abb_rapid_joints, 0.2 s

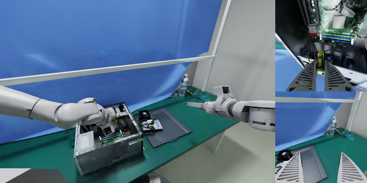R joints -93 -28 28 -141 63 -74 -24, 316 -349 288, 88 2 -47, 1 -100 -2, 119. L joints -17 62 138 -135 55 33 -52, 322 183 171, 71 -4 -70, -27 91 -32, 25. Base. Camera -242 24 655, 89 -1 -45, -1 -100 0
T_ROB_R: MoveAbsJ [-93.2,-28.3,28.0,-140.8,62.8,-73.6,-24.1], vmax, fine, tool0;
T_ROB_R: g_MoveTo 118.6;
T_ROB_L: MoveAbsJ [-16.8,61.9,138.0,-134.5,54.6,33.2,-51.6], vmax, fine, tool0;
T_ROB_L: g_MoveTo 25.4;
Set_base [0.0,0.0,0.0];

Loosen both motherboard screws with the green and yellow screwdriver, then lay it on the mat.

T_ROB_R: g_MoveTo 118.7;
T_ROB_L: MoveAbsJ [-15.8,61.5,137.2,-135.0,53.6,35.3,-52.2], vmax, fine, tool0;
T_ROB_L: g_MoveTo 0.0;
Set_base [-0.1,0.1,0.0];
